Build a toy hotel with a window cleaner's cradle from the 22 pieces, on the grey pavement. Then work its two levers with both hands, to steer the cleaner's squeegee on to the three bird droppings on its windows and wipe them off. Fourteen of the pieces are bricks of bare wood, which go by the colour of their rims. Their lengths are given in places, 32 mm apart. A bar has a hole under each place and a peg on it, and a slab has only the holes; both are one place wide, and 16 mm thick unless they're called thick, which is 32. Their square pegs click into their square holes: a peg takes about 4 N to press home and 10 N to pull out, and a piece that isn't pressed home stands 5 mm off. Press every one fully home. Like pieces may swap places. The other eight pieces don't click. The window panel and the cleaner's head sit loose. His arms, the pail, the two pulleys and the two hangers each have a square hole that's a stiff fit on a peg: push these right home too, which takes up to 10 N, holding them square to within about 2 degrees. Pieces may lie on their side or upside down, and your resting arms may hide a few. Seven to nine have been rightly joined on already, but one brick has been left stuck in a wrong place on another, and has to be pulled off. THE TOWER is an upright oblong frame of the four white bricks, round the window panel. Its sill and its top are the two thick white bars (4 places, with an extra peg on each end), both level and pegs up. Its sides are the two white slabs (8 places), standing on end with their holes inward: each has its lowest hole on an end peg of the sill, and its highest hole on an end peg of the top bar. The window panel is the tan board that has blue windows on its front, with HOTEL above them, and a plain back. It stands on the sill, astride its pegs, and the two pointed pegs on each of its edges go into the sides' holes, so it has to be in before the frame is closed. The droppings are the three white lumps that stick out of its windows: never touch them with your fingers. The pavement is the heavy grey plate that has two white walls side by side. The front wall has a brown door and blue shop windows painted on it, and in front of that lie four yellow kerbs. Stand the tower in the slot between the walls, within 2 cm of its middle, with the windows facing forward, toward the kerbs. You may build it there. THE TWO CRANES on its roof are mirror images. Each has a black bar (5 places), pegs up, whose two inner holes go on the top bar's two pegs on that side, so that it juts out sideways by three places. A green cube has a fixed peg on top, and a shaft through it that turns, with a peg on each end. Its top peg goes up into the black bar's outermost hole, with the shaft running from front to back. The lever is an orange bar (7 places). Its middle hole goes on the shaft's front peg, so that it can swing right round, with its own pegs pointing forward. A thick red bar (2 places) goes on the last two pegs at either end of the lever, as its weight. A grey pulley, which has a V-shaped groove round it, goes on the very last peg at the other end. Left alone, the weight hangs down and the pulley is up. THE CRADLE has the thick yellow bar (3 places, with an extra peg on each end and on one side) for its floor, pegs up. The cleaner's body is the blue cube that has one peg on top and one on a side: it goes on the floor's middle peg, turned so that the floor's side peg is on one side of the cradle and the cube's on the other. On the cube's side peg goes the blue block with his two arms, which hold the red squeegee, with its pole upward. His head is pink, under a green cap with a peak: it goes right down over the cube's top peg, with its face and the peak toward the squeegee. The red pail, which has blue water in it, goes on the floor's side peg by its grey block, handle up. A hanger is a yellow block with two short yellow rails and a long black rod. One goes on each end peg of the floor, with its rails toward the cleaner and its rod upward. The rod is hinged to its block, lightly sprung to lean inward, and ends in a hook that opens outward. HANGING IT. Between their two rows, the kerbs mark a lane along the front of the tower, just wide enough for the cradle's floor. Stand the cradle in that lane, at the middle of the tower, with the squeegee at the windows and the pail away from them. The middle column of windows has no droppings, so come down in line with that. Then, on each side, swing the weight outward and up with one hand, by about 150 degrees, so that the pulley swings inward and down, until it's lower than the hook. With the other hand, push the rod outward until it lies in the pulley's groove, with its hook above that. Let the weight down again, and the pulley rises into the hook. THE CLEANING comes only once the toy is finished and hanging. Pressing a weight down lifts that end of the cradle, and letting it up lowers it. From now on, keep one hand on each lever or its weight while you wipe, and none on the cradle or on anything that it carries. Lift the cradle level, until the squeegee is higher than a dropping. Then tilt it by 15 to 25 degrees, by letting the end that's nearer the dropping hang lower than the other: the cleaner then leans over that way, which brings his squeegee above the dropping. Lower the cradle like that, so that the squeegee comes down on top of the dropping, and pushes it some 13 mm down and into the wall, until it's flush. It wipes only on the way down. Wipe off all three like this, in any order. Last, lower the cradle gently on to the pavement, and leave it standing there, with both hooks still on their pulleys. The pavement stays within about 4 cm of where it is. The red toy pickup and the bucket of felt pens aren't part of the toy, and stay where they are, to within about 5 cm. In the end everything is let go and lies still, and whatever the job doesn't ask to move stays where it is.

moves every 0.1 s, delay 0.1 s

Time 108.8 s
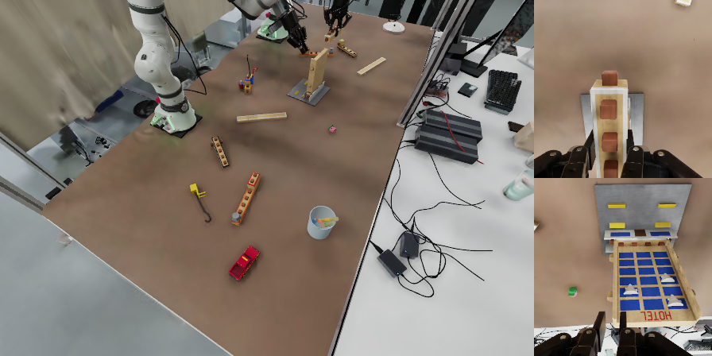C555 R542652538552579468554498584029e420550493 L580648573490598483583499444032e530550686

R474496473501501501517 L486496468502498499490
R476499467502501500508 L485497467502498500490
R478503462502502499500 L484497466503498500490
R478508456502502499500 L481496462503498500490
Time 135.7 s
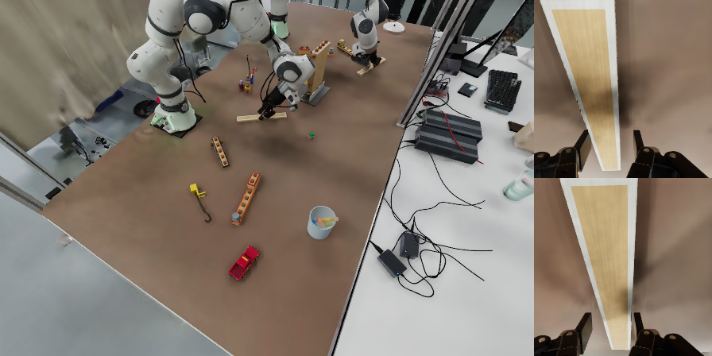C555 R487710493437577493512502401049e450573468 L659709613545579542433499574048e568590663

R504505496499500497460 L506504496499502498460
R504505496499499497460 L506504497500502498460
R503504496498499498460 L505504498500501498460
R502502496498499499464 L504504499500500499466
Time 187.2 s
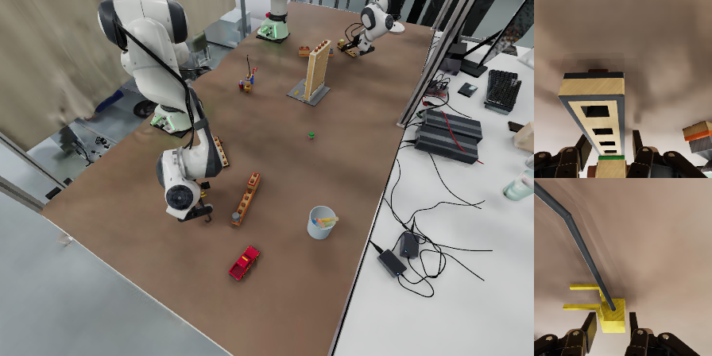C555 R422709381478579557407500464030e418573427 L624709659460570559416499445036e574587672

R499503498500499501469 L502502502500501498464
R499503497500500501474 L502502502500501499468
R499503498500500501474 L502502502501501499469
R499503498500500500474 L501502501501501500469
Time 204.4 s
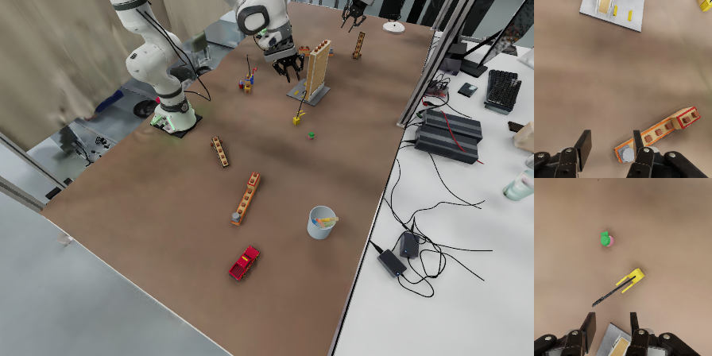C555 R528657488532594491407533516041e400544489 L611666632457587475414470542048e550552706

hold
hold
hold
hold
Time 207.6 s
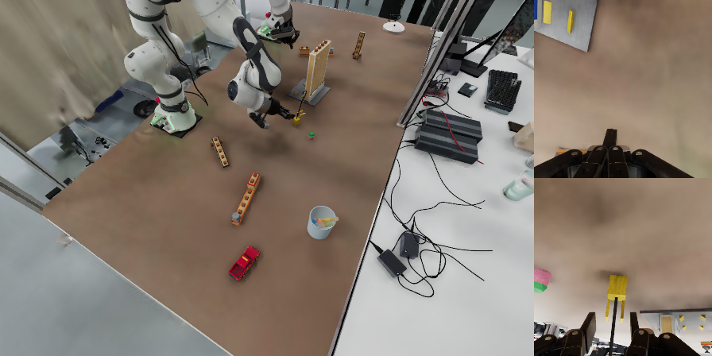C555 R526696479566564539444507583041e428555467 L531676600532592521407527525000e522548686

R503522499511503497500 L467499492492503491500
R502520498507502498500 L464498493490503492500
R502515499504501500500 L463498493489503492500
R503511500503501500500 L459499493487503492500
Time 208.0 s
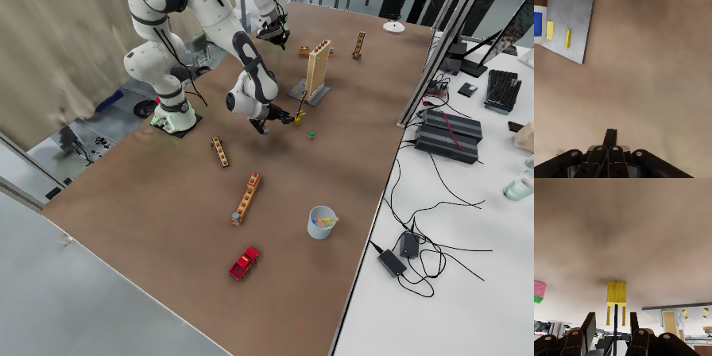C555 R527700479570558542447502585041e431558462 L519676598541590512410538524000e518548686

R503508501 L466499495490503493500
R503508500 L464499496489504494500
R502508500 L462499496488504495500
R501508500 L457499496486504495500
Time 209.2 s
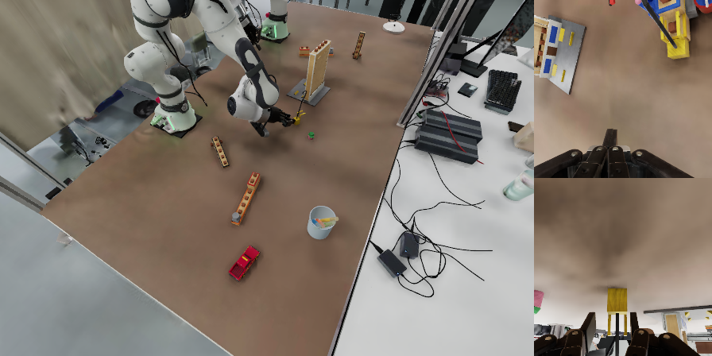C555 R528703479570557543448500585041e434560461 L485677599553582478419556514000e509548687

R499497501 L462501501489504501500
R499496500 L463511497490504502500
R499496499 L465521492490504502500e501515464
R499496499 L469526490492503502500
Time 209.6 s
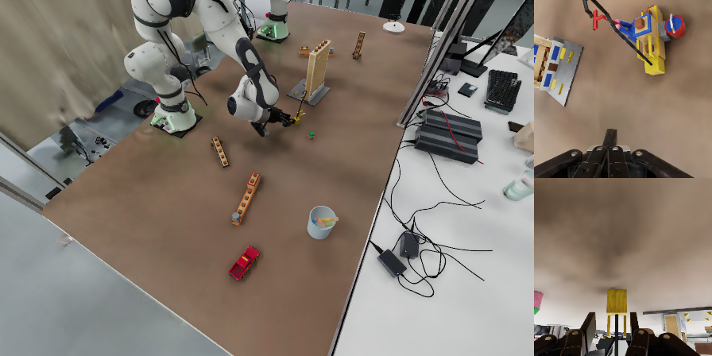C555 R528703479570557543447501585041e434560461 L473678599551577462419558511000e506549685

R498498500 L478536484496501502500
R498499502 L486541477
R497500502 L491534476
R497500502 L495535475
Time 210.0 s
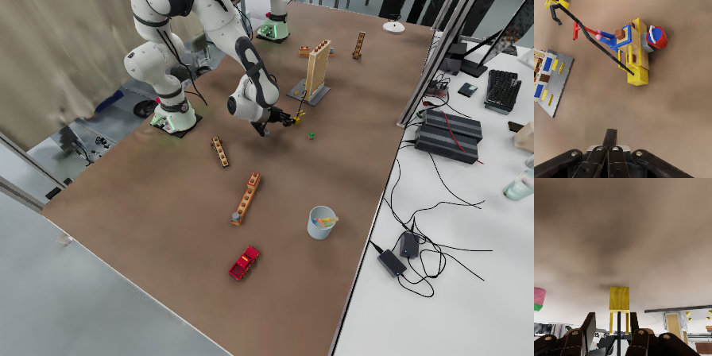C555 R528702479570557543448501585041e433560462 L469687597550576457420559510000e507553676

R498500501 L495532476
L495529477
L494524480
L494521482
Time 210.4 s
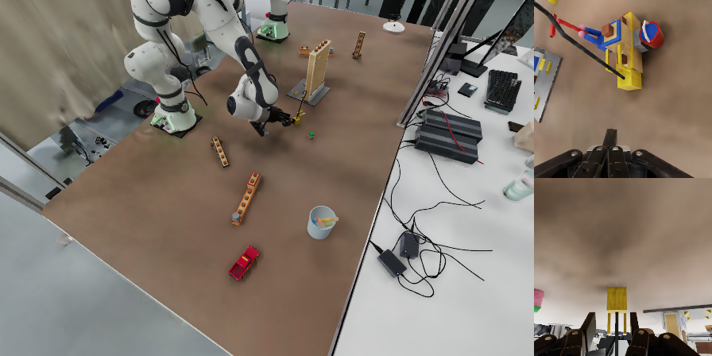C555 R527702479570557543448500585041e433560462 L470695593549577459419558510000e508559667

L494517483
L494514484
L495512485
L495512485
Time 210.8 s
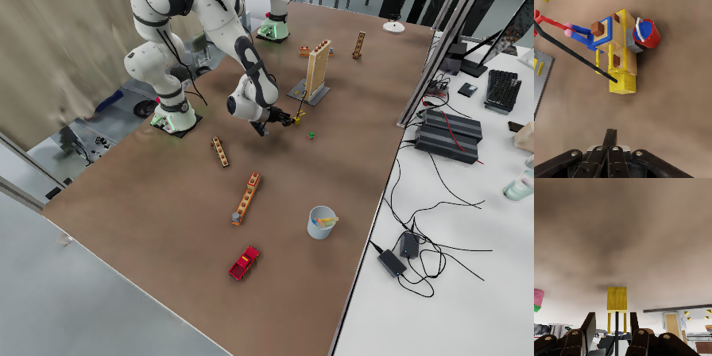C555 R527702479570557543448500585041e433560462 L470699591549577459419557510000e509562663

L495512485
L495512486
L495510487
L495507489
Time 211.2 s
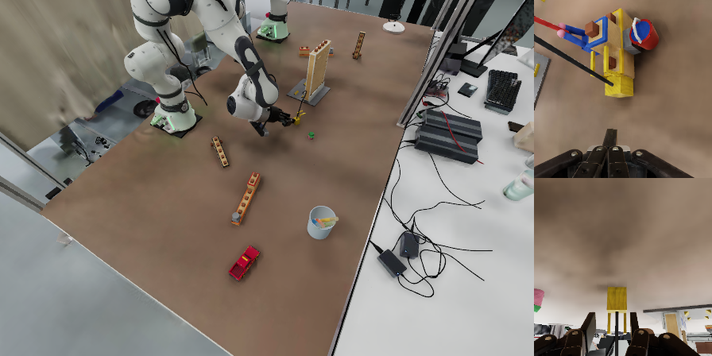C555 R527702479570557543448500585041e433560462 L470702589549577459419557510000e509564660

L495505490
L495503490
L496503490
L496503491
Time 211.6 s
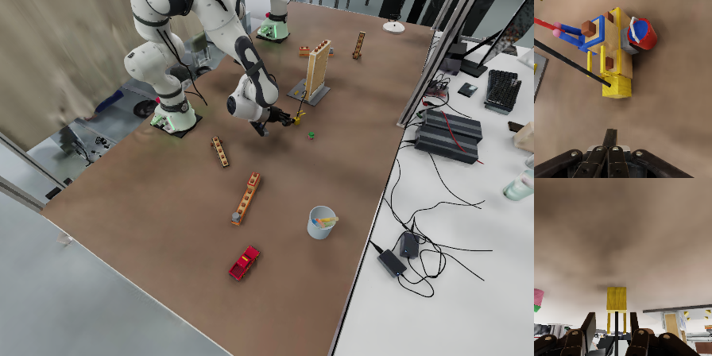C555 R527702479570557543448500585041e433560462 L470702588549577459419557510000e509565659

L496503493
L497503495
L498502497
hold
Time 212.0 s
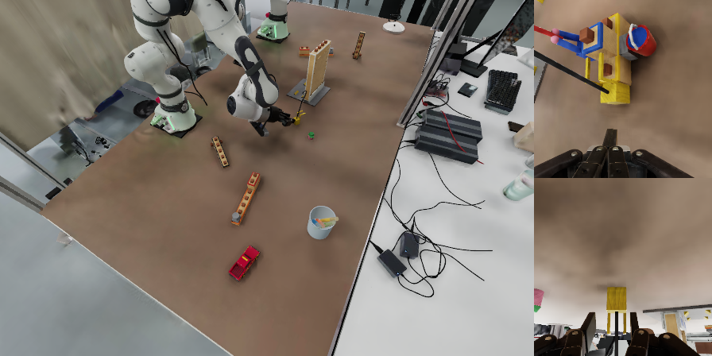C555 R527702479570557543448500585041e433560462 L469703587549577459419557509000e509566658

hold
L500498501
L501498501
L501498501
L501498501
L501498501
L501498501
L501498501
L501498501
R507507505500502500500 L503502497
R513514510500503500500 L506507493
R519518513500504500500 L509512488499501500500
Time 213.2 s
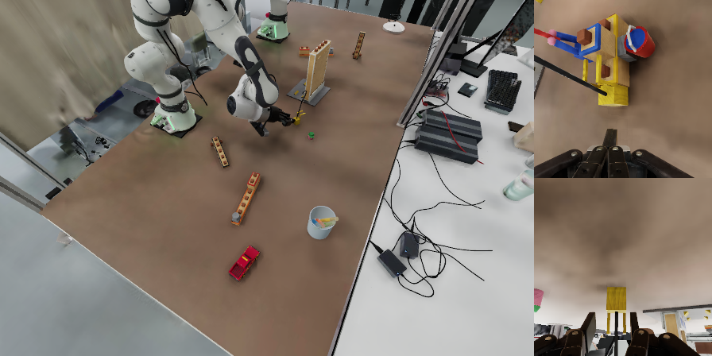C555 R528702480570557543448499585041e434560462 L469703586549577459419557509000e509567657

R523522513499503500500 L511517485
R521523509 L508519485
R518523504497502501500 L504519486
R512520499497502501500 L499516487502499502500
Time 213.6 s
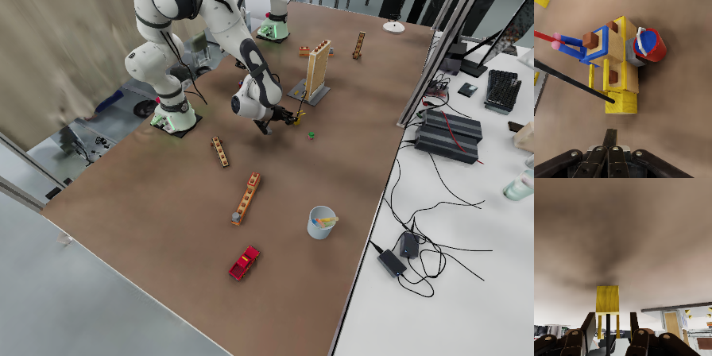C555 R532704484571556544449498586041e437562462 L473705583550575457420559509000e510568656

R508516497496502501500 L496512488502499503500
R506513496496502501500 L495510491
R505511496496502501500 L496509493
R504510497496502500460 L497509496
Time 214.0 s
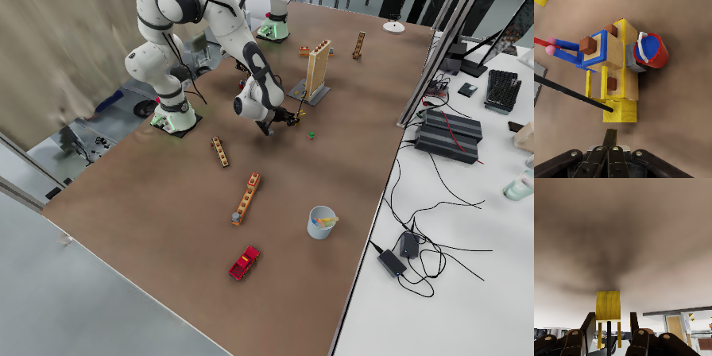C555 R533706485570556543449497586041e439564462 L473706580550575457419558508000e510570654

R504511497497502500460 L497509497
R503510499497501501462 L497508497
R502508499498500501472 L498506498
R500508499499500501474 L498503498
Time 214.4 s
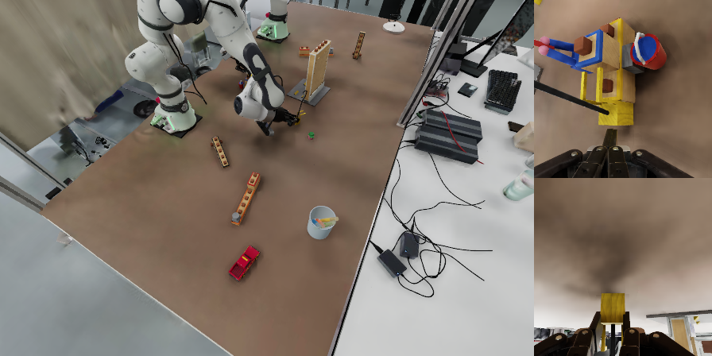C555 R535707484571557541450500587026e440565462 L473708579549576458418557508000e510571653

R499508499499500501474
R498508499499500501474
R497508499 L500498500
R497508499 L500498501
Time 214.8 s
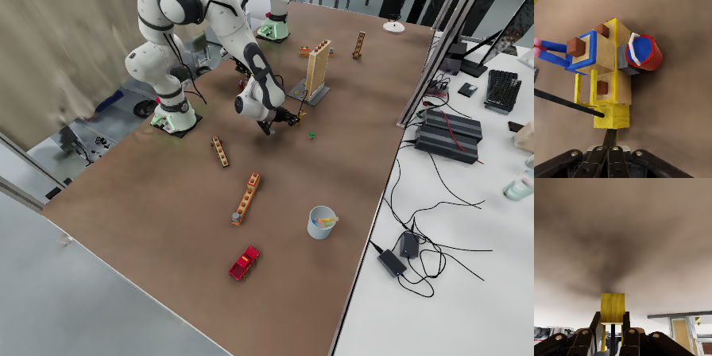C555 R535707484572557541450501587026e440565462 L472709579549577459418557509000e510572652

R497508499 L501498501
R497508499 L502498501
R497508499 L502498501
R497508499 L502498501
R497497499 L501498501
R497485499 L501498501
R486484507500496502490 L501498501
R475483515501492501490 L501498501
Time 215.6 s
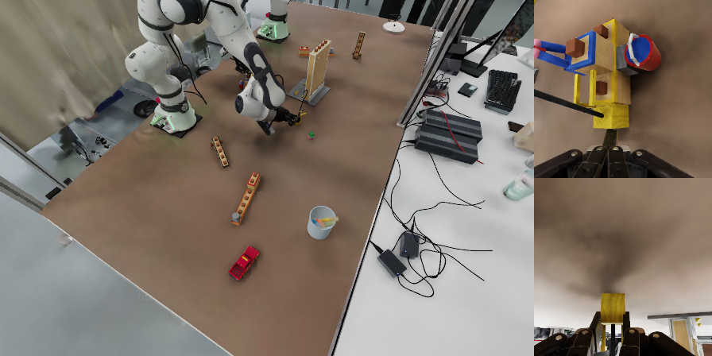C555 R535707484571558540450501587026e440565462 L472709579549577459418557509000e510572652

R463483524502487501490 L501498501
R454483529502484501490 L501498501
R449483532503483500490 L501499501
R457483525504487500490 L501499501
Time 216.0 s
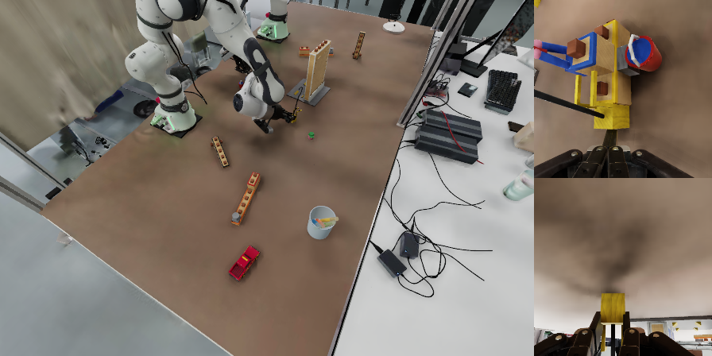C555 R527707491564560548439503579026e438562463 L472708579549577458418557509000e510572652

R456483525504487500490 L501500502
R454483526504486500490 L501500502
R450483530504484500490 L501500502
R458483525504487500490 L501500502
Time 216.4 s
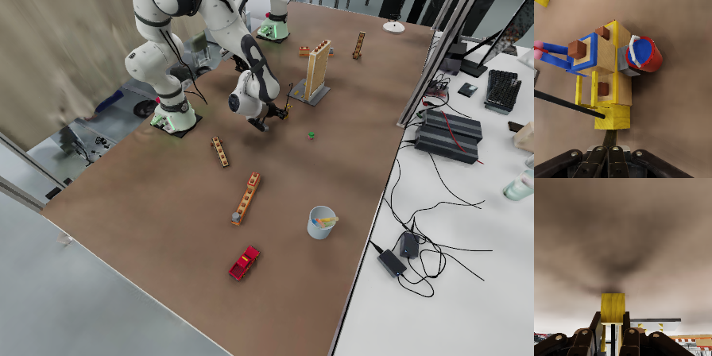C555 R517707497557560556429503570026e435560465 L472708579549577458418557509000e510572652

R457483526504487500490
R455483527504486500490
R450483530504484500490
R458483523504487500490
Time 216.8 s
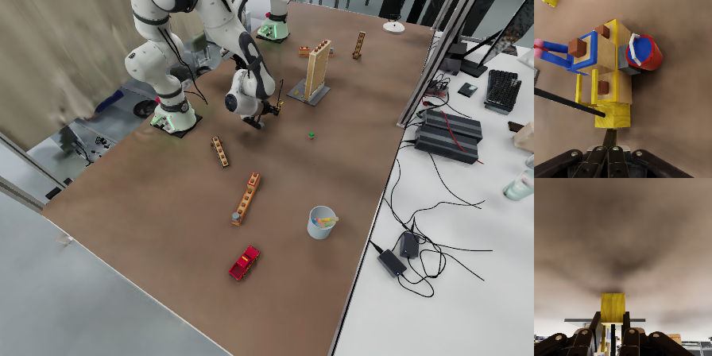C555 R507707505549560563420502560026e433558466 L472708579549577458418557510000e510571653

R457483524503486500490
R455483525503485500490
R451483529503483500490
R458483524503486500490
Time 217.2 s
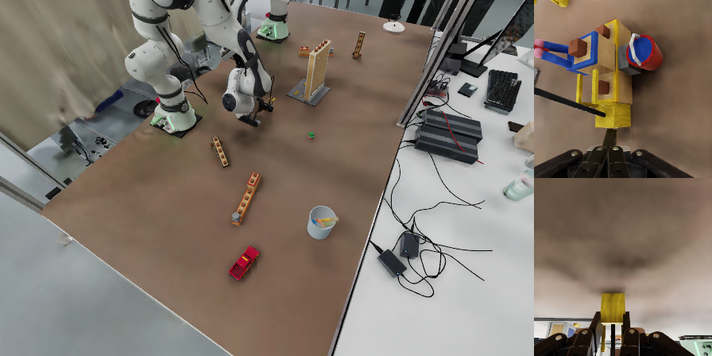C555 R497707511540560570413501549026e431557468 L472708579549577458419557510000e510571653

R457485524503486500490
R454486526503485500490
R449487529503483500490
R457487524502486500490
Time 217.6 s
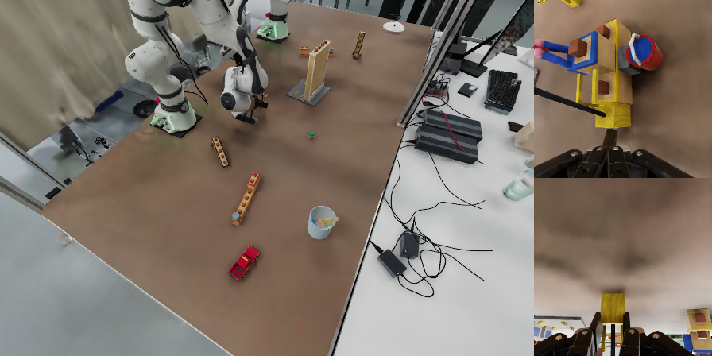C555 R487707518531559575407500538026e430556469 L472708579549577458419557510000e510571653

R456488525502485500490
R454489526502484500490
R450490528502482500490
R456490523502485500490
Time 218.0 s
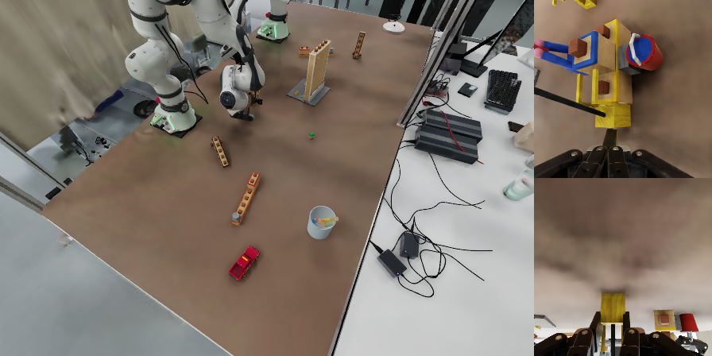C555 R479707524522559578404500527026e430555470 L472708579549577458418557509000e510571653

R462492523501488501490
R467494523501490501490
R470495523501491501490
R473496520501492501490
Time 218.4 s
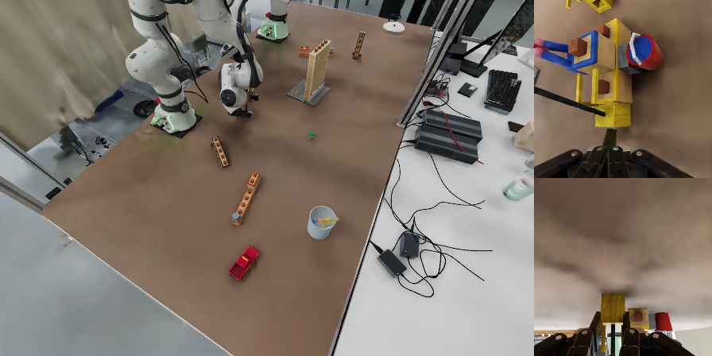C555 R472707531515558580402501517026e430555472 L472708579549577459418557509000e510571653

R480497517500495501490
R486498513500497501490
R489499511
R491500511
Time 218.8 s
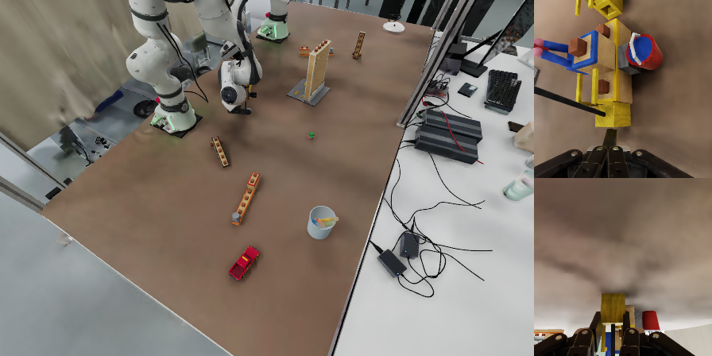C555 R469707536511558581401501513026e430555475 L472708579549577459418557509000e510571653

R491501511
R492502511
R492502510
R492502507
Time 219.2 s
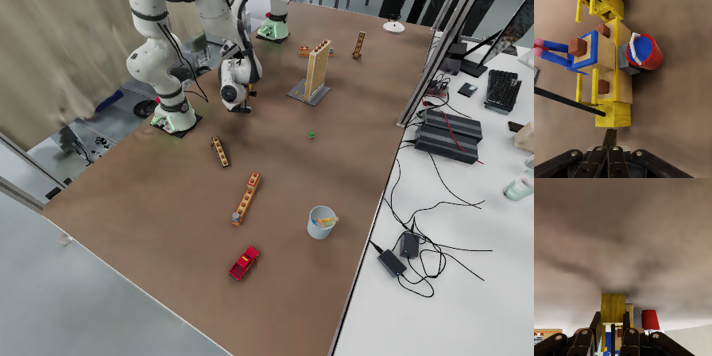C555 R469707538511558581401501513026e431555475 L472708579549577459418557509000e510571653

R492502505
R492502504
R491502503
R491502503
R492502503
